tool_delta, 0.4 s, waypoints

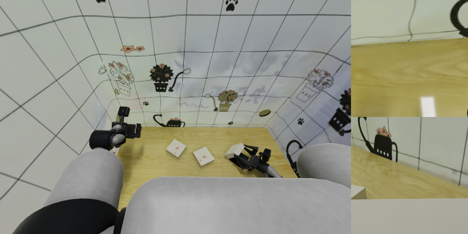R 348 608 328, -71 -4 70, 70 0 71, 84. L -226 508 406, 8 67 74, 99 -1 -10, 89. Base. Camera 687, 0 72 69, 100 0 0

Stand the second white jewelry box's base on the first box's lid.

R519491516506487500498 L500500500500500500500
